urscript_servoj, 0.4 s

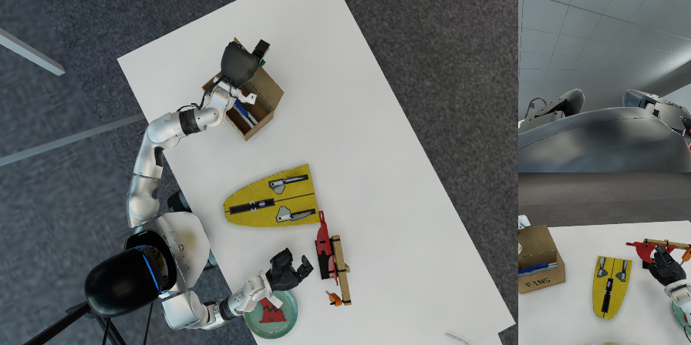R joints 6 -31 -2 -32 79 18 -36, 311 -152 214, 50 52 69, 85 -44 -29, 40, tips -25 57 123, -25 111 123, -53 48 55. L joints -63 64 -54 26 15 44 7, 427 370 258, 60 19 -78, 74 23 63, 49, tips 28 51 122, 31 117 119, 58 47 55. Camera 298 64 1049, 2 4 -100, 92 -40 0
servoj([0.1097, -0.5337, -0.0405, -0.5511, 1.3735, 0.3113, -0.6305]) # right
rq_move(148) # right
set_thumb([-0.025, 0.057, 0.123]) # right
set_index([-0.025, 0.111, 0.123]) # right
set_middle([-0.053, 0.048, 0.055]) # right
servoj([-1.0988, 1.1240, -0.9348, 0.4581, 0.2624, 0.7759, 0.1141]) # left
rq_move(124) # left
set_thumb([0.028, 0.051, 0.122]) # left
set_index([0.031, 0.117, 0.119]) # left
set_middle([0.058, 0.047, 0.055]) # left

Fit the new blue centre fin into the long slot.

rq_move(153) # right
servoj([-1.1187, 1.2104, -0.9293, 0.3033, 0.2683, 0.8583, 0.0449]) # left
rq_move(106) # left
set_thumb([0.028, 0.052, 0.122]) # left
set_index([0.031, 0.116, 0.119]) # left
